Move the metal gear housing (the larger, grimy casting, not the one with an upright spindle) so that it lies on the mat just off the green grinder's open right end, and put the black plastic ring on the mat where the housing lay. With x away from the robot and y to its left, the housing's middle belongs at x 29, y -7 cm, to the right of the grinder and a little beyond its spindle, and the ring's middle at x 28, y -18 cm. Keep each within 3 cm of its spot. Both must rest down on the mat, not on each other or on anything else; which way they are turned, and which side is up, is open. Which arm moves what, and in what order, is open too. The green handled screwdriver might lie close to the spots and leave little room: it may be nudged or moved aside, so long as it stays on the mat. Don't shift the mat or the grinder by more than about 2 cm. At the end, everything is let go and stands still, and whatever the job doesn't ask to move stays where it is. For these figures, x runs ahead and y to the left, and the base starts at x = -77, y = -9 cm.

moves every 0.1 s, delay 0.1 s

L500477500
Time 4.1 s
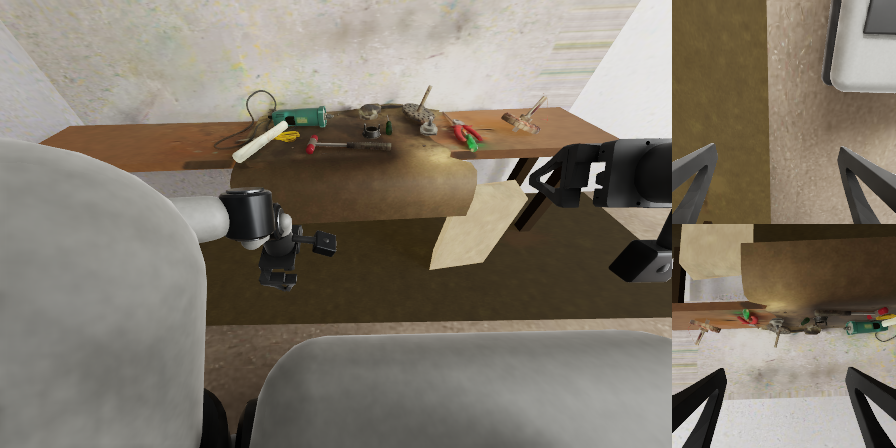C545 R575551319497562578400498498089e613564225 L468614324500600503501503400089e413527267

L499454501
L500440503
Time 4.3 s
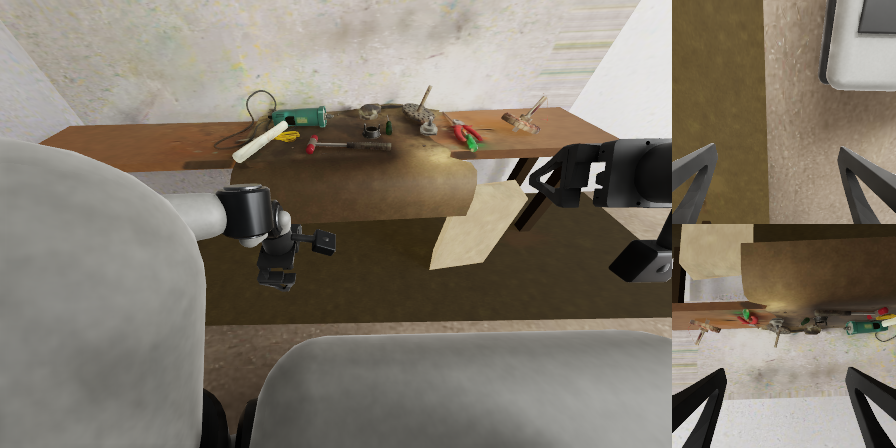C545 R575551319497562578400498498089e613564225 L468609323500600502501502400089e413525265

L498441502e507460481
L499443499e509461479
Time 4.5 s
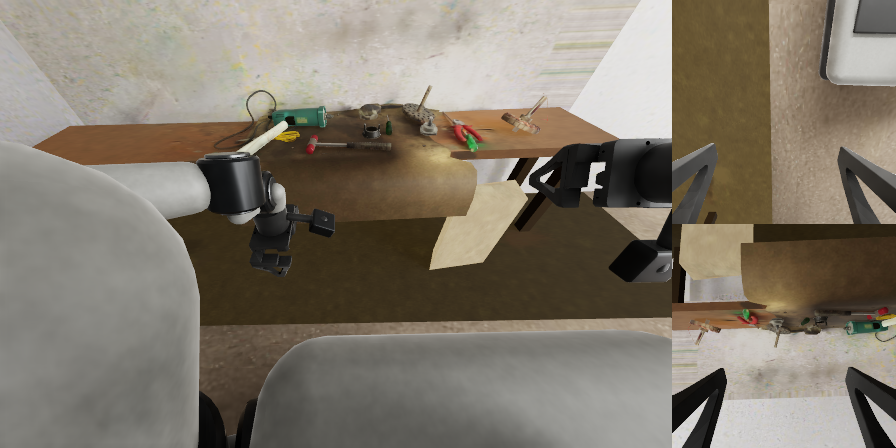C545 R575551319497562578400498498089e613564225 L468597323500600503501503400089e414518262

L499440503
L498440505
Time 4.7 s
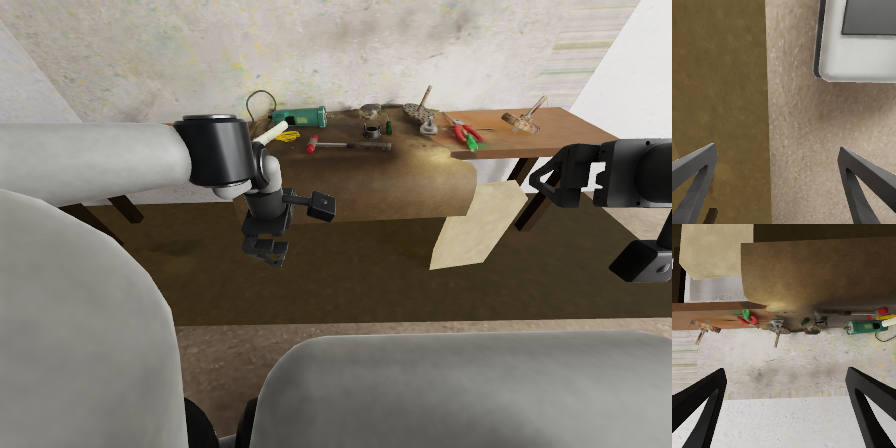C545 R575551319497562578400498498089e613564225 L468586323500600502500502400089e416511258

L499442502
L499467501
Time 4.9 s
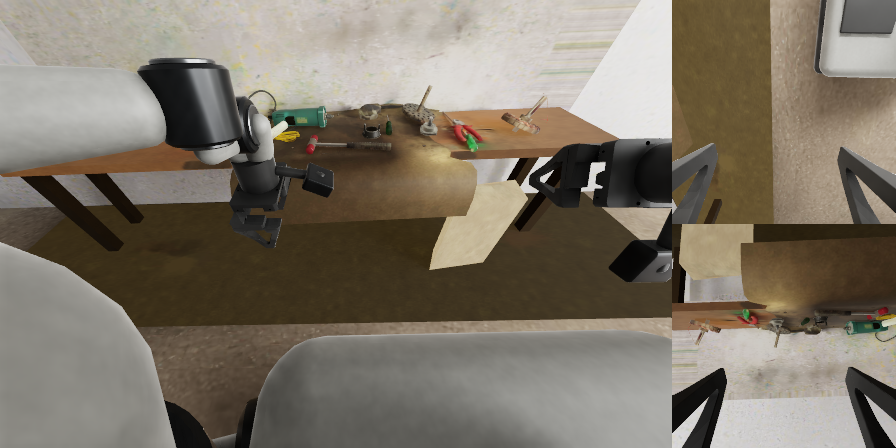C545 R575551319497562578400498498089e613564225 L468574323500600503500503400089e417506254

L499489501e505491494
L501502498e504495498
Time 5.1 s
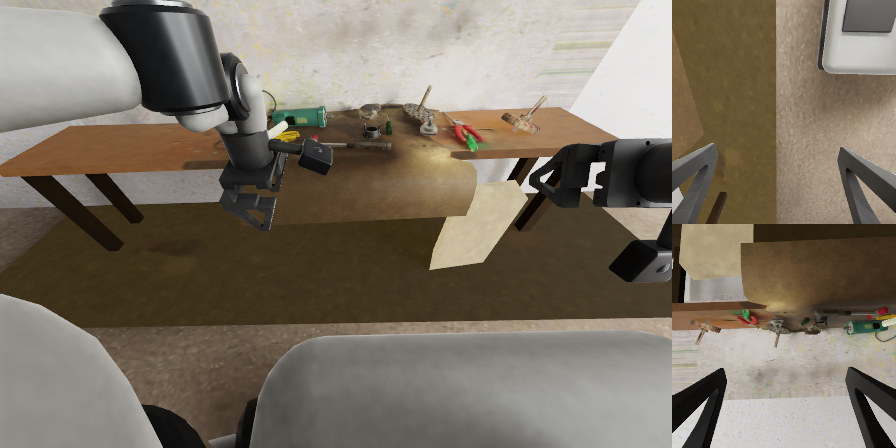C545 R575551319497562578400498498089e613564225 L467568324500600503501503400089e417504252

L502497502
L503496503
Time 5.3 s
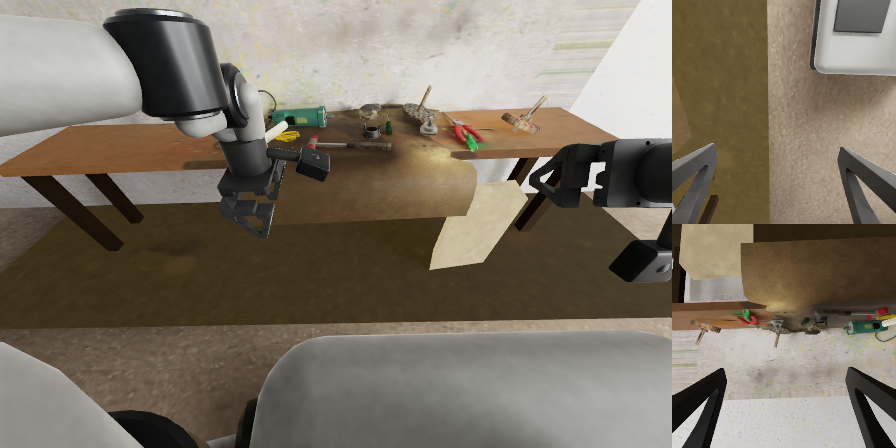C545 R575551319497562578400498498089e613564225 L467569323500600501502501400089e418503251

L502499501
hold
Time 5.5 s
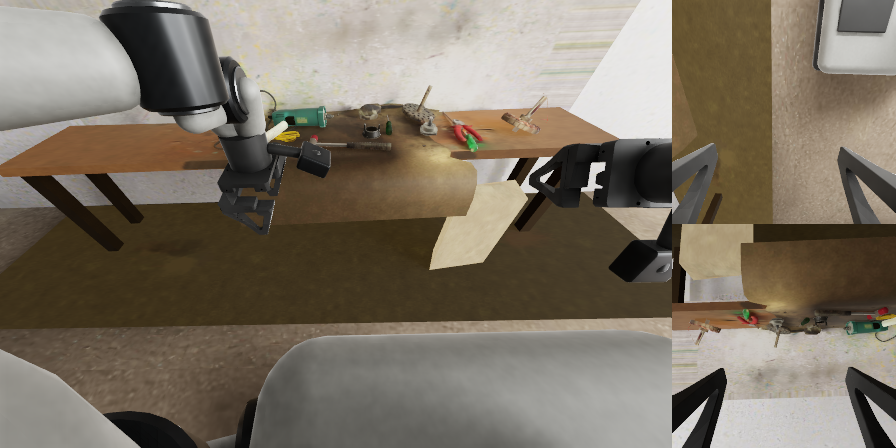C545 R575551319497562578400498498089e613564225 L467568323500600503501503400089e418503251

hold
B505500503
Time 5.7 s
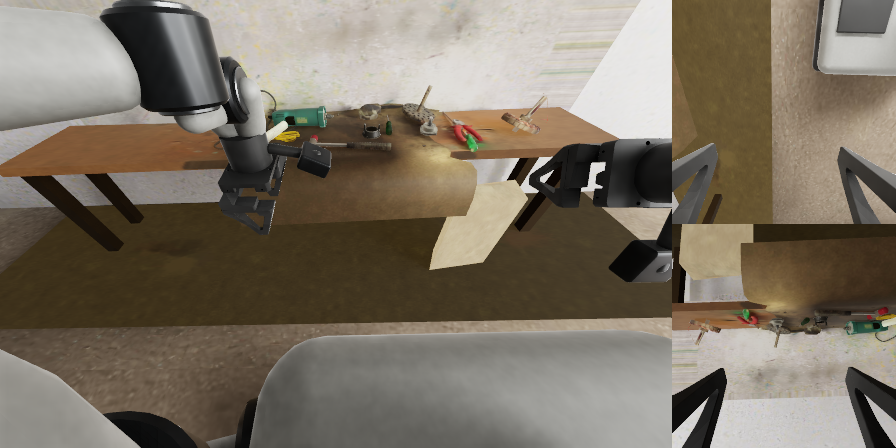C545 R575551319497562578400498498089e613564225 L467568323500600502501502400089e418503251

B510499505
B514499507
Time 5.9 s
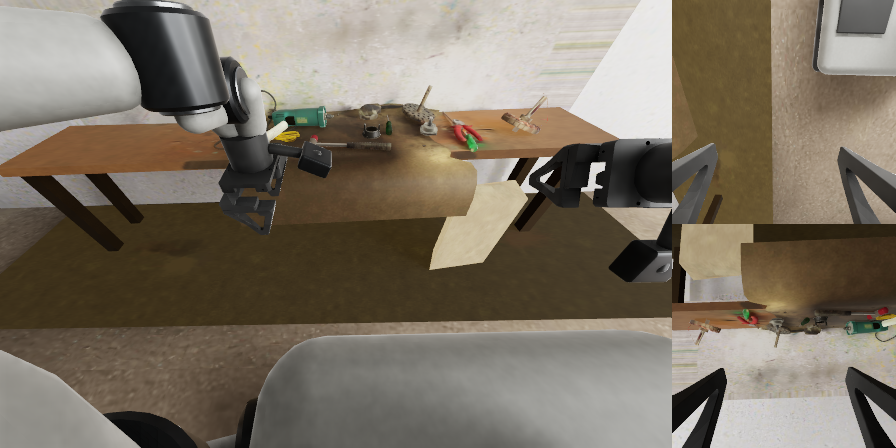C545 R575551319497562578400498498089e613564225 L468568323500600502501502400089e418503252

B518498507
B519498507
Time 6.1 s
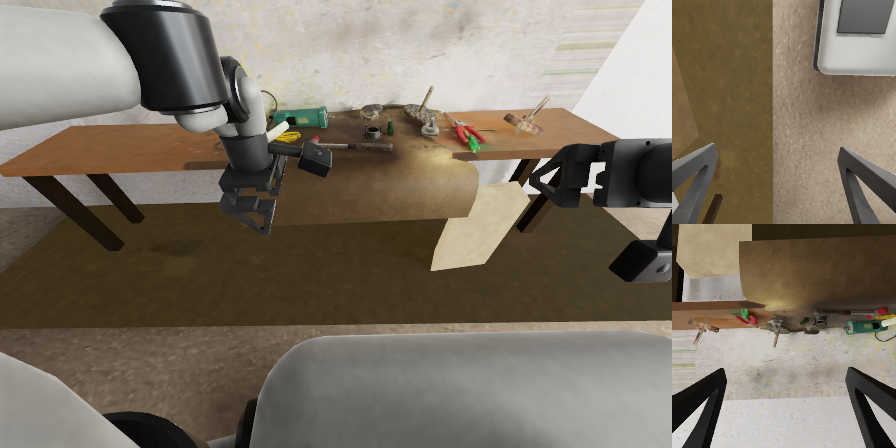C545 R575551320497562578400498498089e613564226 L467568324500600503501503400089e418503252

B519498507
B519498507
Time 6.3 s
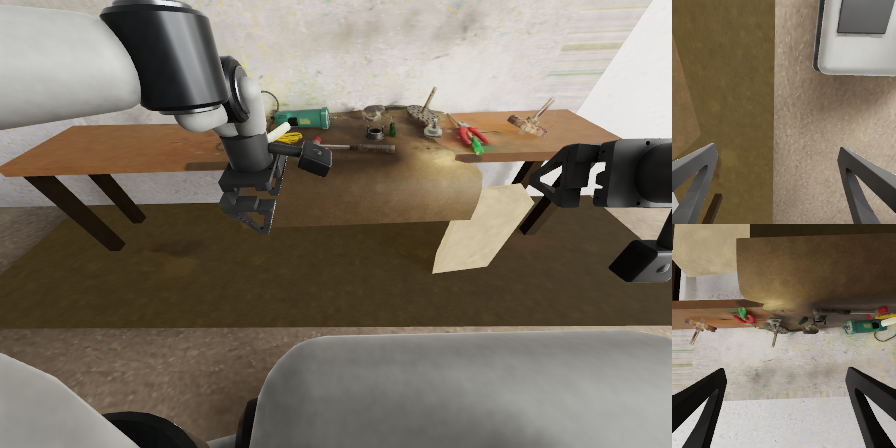C546 R575550317498562579400498499089e612563223 L468566323500600503500503400089e418501251

B519498507
B519497507
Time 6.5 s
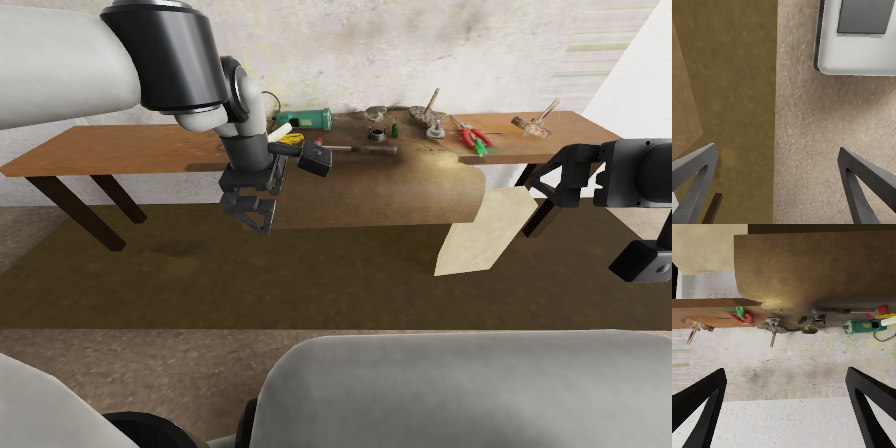C546 R577551318498562579400498499089e615565224 L470568323500600503500503400089e420503251

B519497507
B519497507
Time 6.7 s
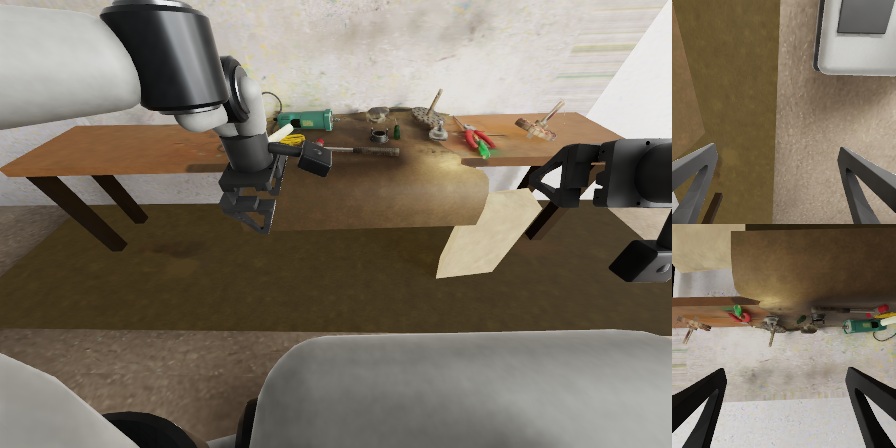C545 R573546318498562578400498499089e611559224 L466562323500600503501503400089e416497251

B519497507
B519498507
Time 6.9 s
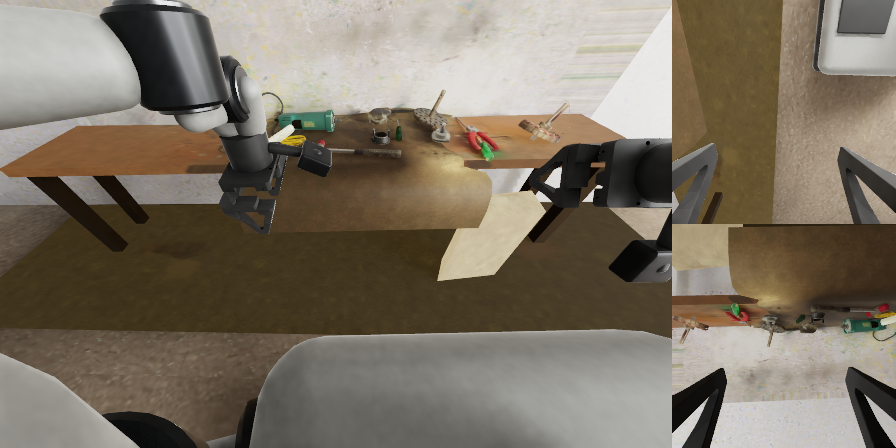C546 R580548317499562579400498501089e616561222 L473565324500600503498503400089e421500253

B519498507
B519498507
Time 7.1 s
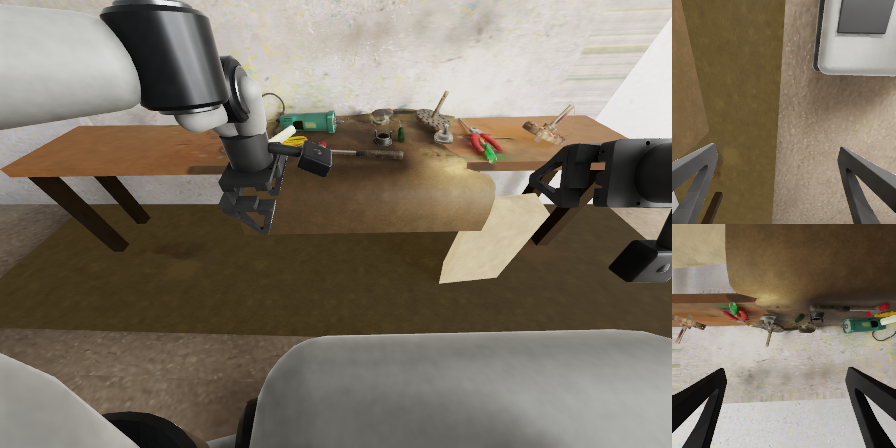C546 R576550317498562579400498500089e613563222 L469567323500600503499503400089e418502252

B519498507
B519497507
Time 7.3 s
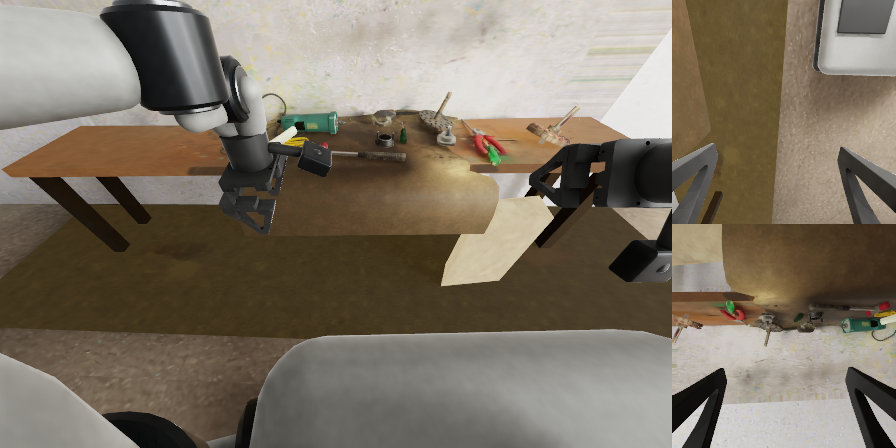C546 R576552319498562579400498499089e613565225 L468568324500600503500503400089e418503252

B519497507
B519497507
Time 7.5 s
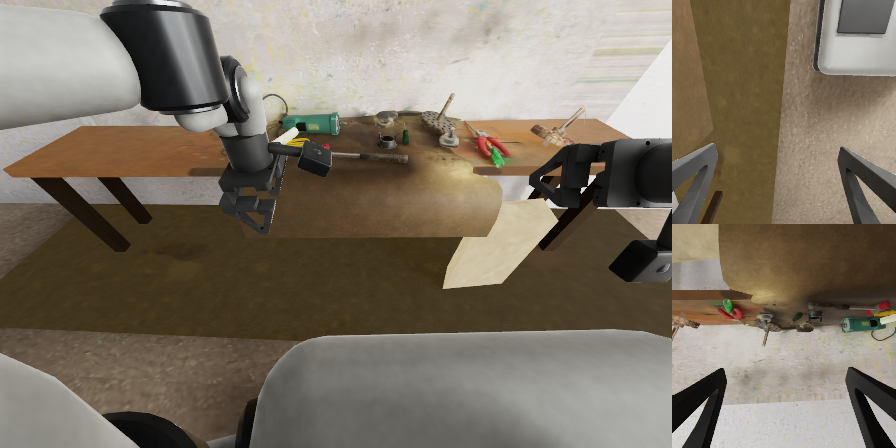C546 R576550319498562579400498500089e613563225 L469567325500600503500503400089e418502254

B520498507
B520498507
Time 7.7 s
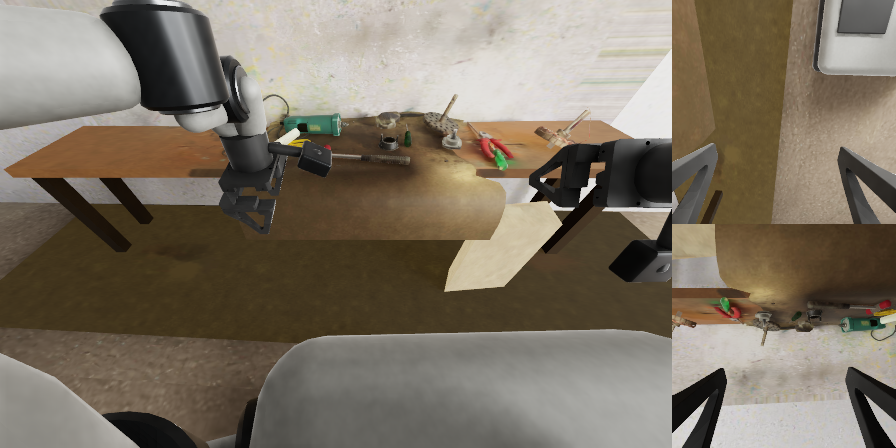C546 R577551321497562578400498499089e615564226 L469567325500600503501503400089e420502253

B520498508
B519498508
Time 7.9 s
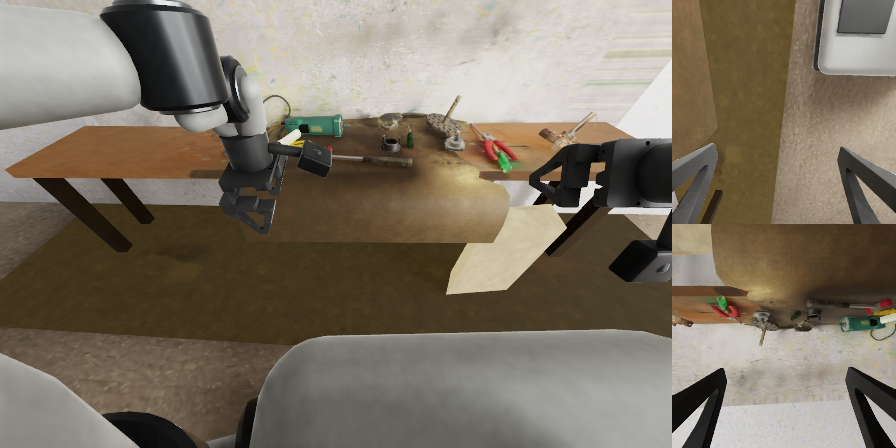C546 R577551319498562579400498499089e614564224 L470567324500600503500503400089e419502253

B519498507
B519498507
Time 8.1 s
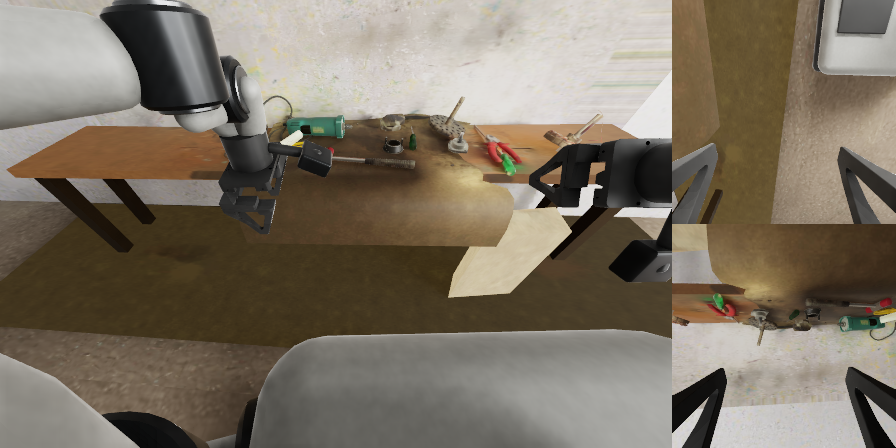C546 R577546317498562579400498499089e614560222 L470563322500600503500503400089e419498251

B519497507
B519497507
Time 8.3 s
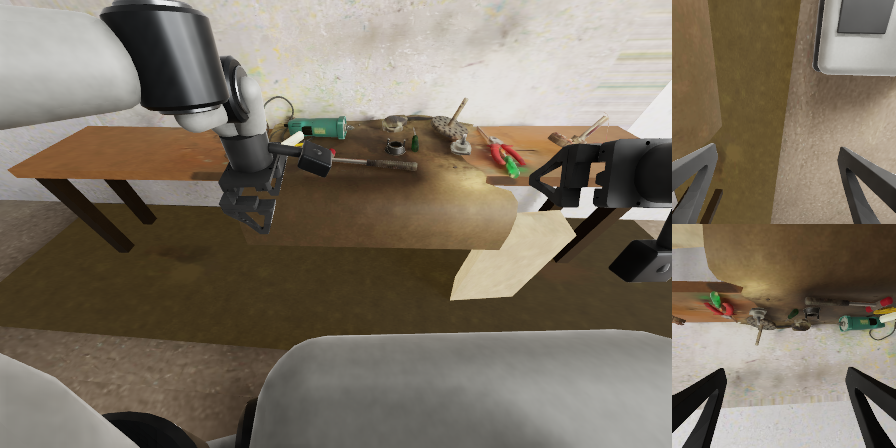C546 R578552318498562579400498500089e615565224 L471568324500600503499503400089e420503253

B519497507
B519498507
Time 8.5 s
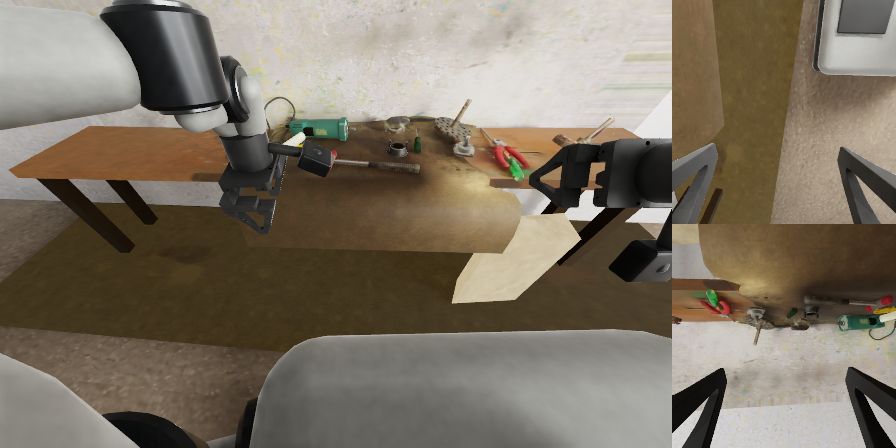C546 R577552316498562579400498500089e614565222 L470569322500600503500503400089e419503251

B519498507
B519498507
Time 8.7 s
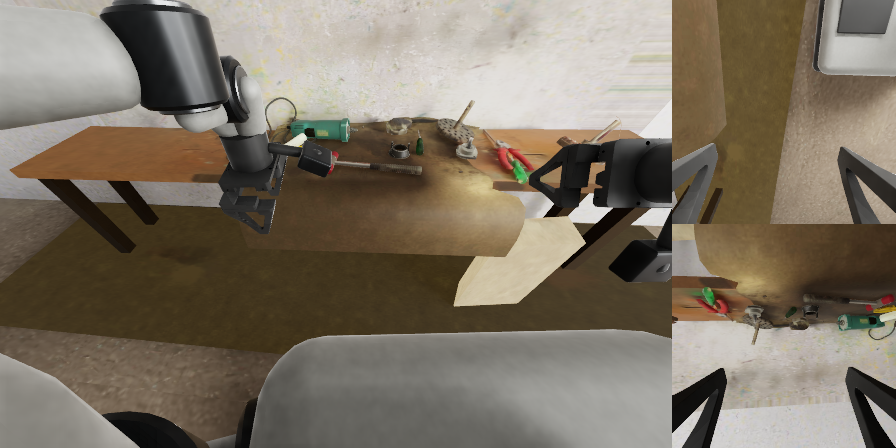C545 R580545321496562578400498497089e619558228 L473562325500600503502503400089e424496252

B519498507
B519498507
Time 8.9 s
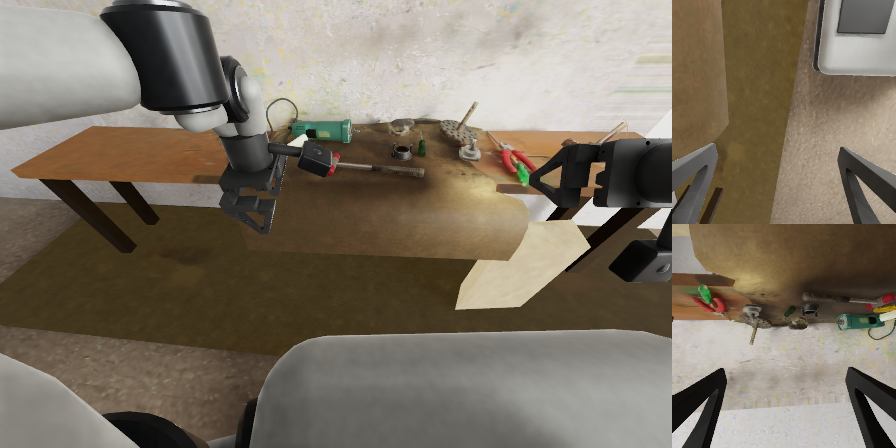C546 R577550318498562578400498499089e615564224 L470567323500600503500503400089e420502252

B519498507
B519498507
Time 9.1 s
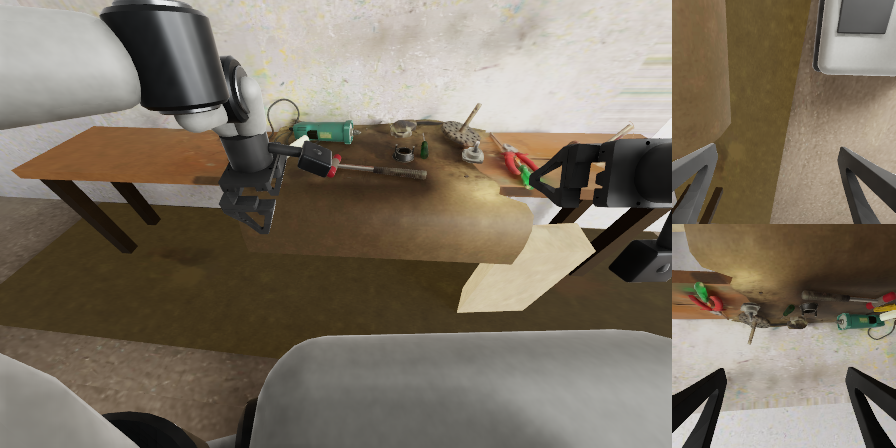C546 R577550319499562579400498500089e614563225 L470567326500600503499503400089e419502254

B519498507
B519498507
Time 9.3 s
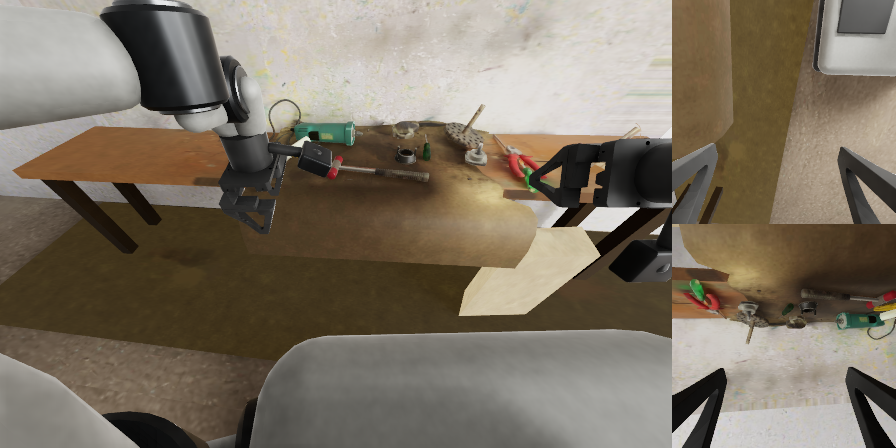C547 R577552315499562579400498500089e614565220 L470569321500600503499503400089e419504250

B519498507
B519499507
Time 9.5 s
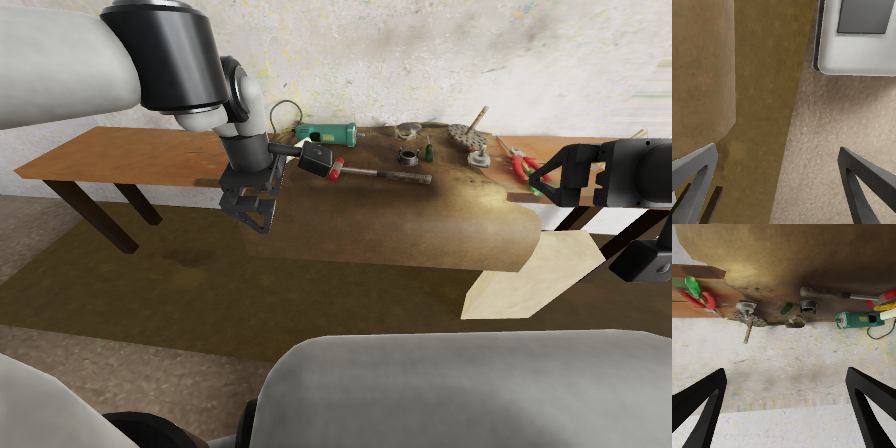C546 R576552318498562579400498499089e613565224 L469568324500600503500503400089e419503252

B520499508
B520499508
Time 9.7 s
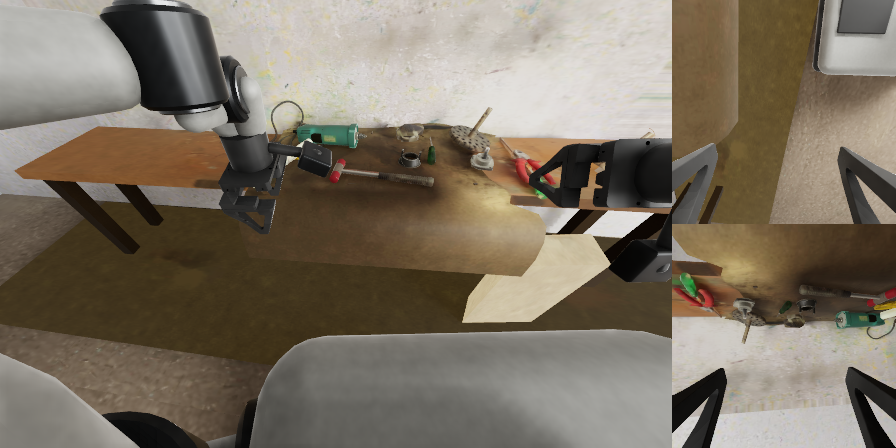C546 R576552322498562579400498499089e613565227 L469569327500600503500503400089e419504256

B520499507
B519499507
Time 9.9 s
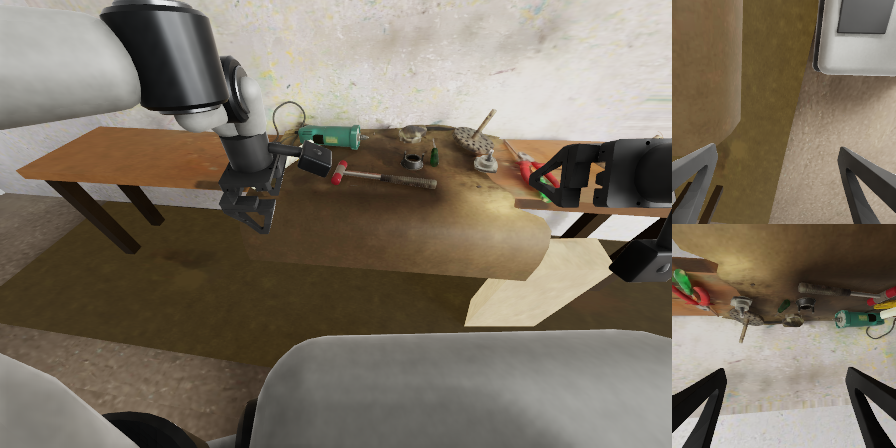C546 R579548318498562579400498499089e617562224 L472565323500600503500503400089e422500251

B519499507
B519499507
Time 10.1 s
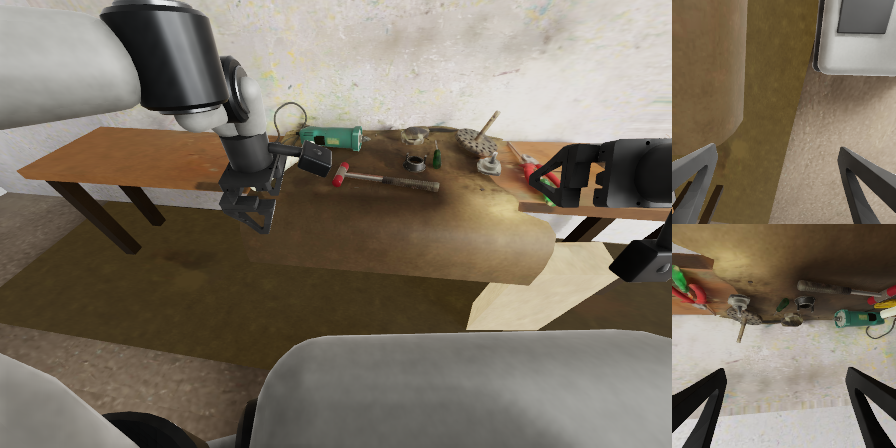C546 R571549318498562579400498499089e609562223 L464566323500600503500503400089e414501251

B519499507
B519499507
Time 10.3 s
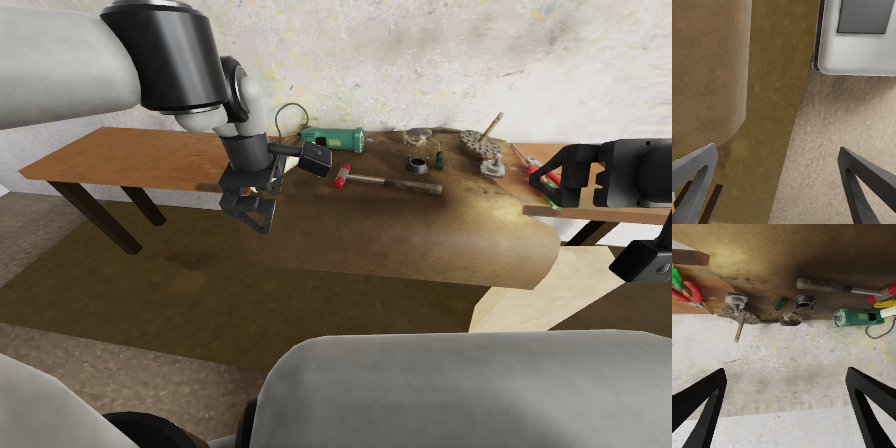C546 R574551318498562579400498500089e611564223 L467568324500600503499503400089e416503253

B519499507
B519499507
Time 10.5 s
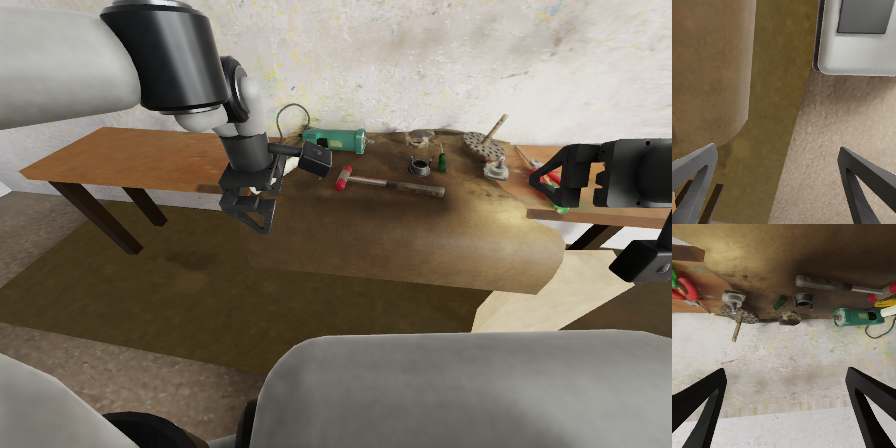C546 R576550319497562578400498498089e615563225 L469567323500600503501503400089e420502250

B519499507
B520499507
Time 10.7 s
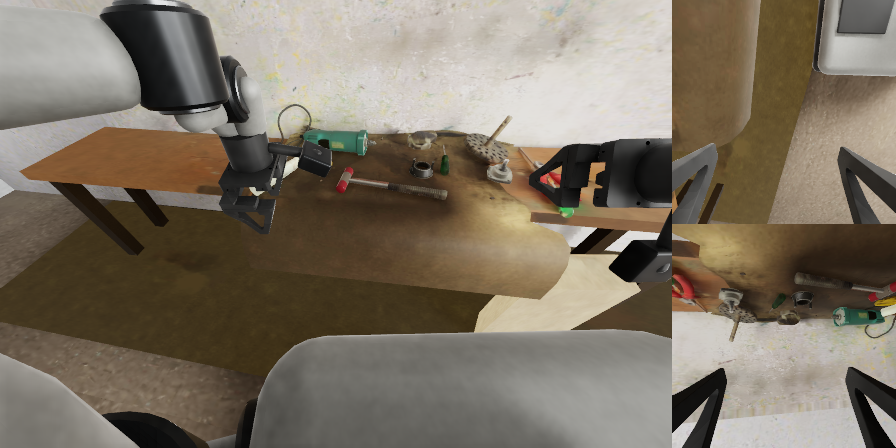C545 R577552319498562579400498499089e615565225 L470568324500600503500503400089e420503253

B520499507
B520499507
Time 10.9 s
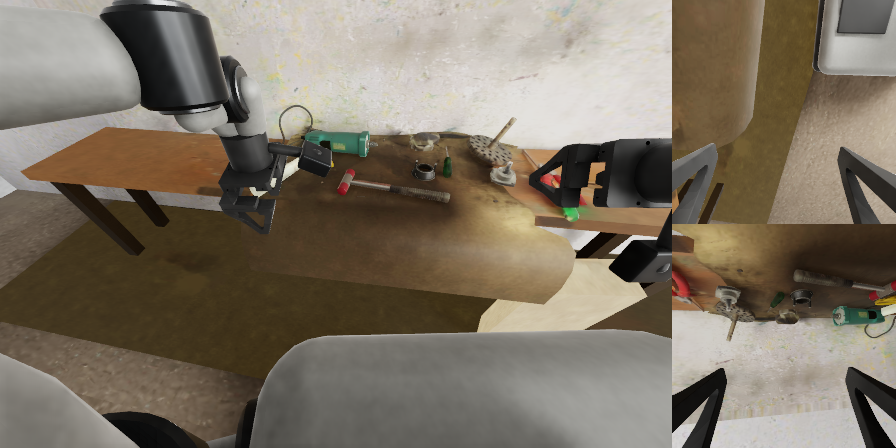C546 R577549320498562578400498499089e615562226 L470566325500600503500503400089e420501253

B519499507
B519499507
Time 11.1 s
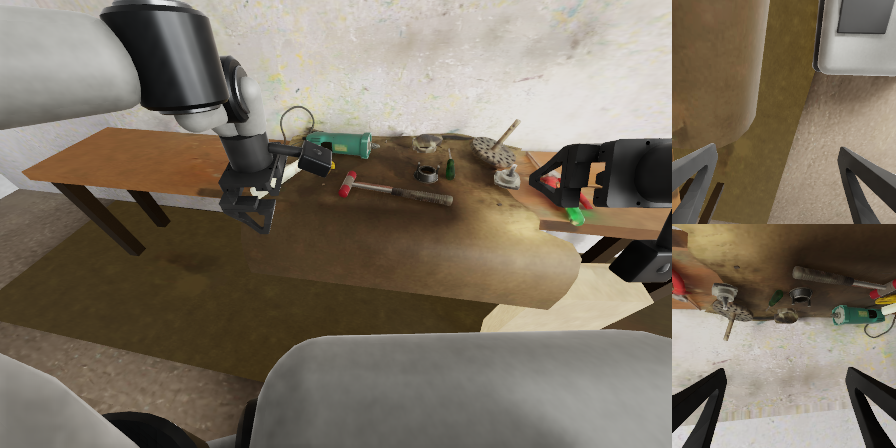C546 R576551318498562579400498499089e613564224 L469568323500600503500503400089e418502252

B519499507
B519499508
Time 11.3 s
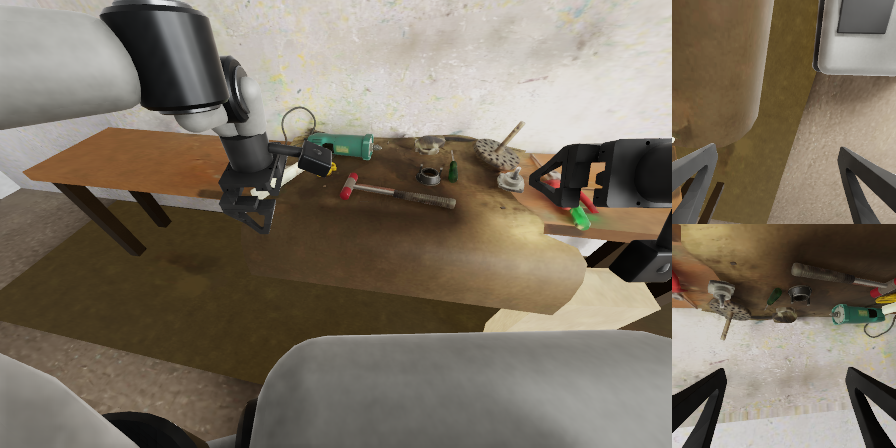C546 R576551318498562579400498499089e613564224 L469568323500600503500503400089e418502252

B520499508
B520499507
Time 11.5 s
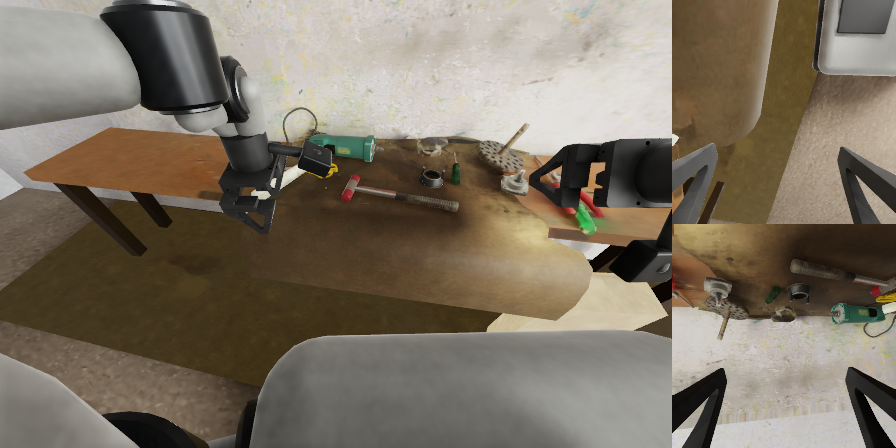C546 R574551319498562579400498499089e612564225 L467568325500600503500503400089e417503253

B520499507
B519499507
